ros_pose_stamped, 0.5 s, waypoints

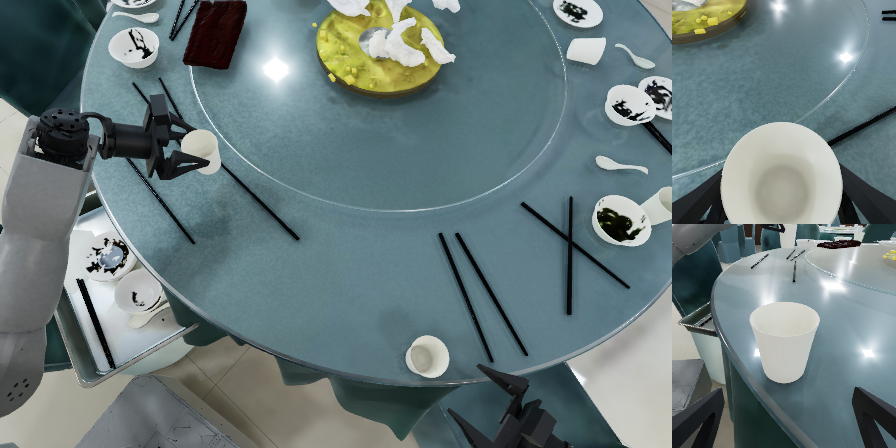R 568 -427 56, 11 97 -20, 99 -11 0, 87. L 642 216 119, 68 -52 -51, -61 -79 -2, 67. Camera 421 -213 737, 36 19 -91, 57 -82 5
right_pose: {position: {x: 0.5679, y: -0.4266, z: 0.0558}, orientation: {x: -0.576, y: -0.518, z: -0.471, w: 0.422}}
right_gripper: {position: 0.0874}
left_pose: {position: {x: 0.6417, y: 0.2159, z: 0.1190}, orientation: {x: 0.821, y: -0.287, z: 0.469, w: 0.151}}
left_gripper: {position: 0.0668}

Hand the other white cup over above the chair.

right_pose: {position: {x: 0.5752, y: -0.3568, z: 0.0412}, orientation: {x: -0.572, y: -0.516, z: -0.472, w: 0.429}}
right_gripper: {position: 0.0888}
left_pose: {position: {x: 0.5947, y: 0.2183, z: 0.1394}, orientation: {x: 0.799, y: -0.266, z: 0.537, w: -0.048}}
left_gripper: {position: 0.0264}
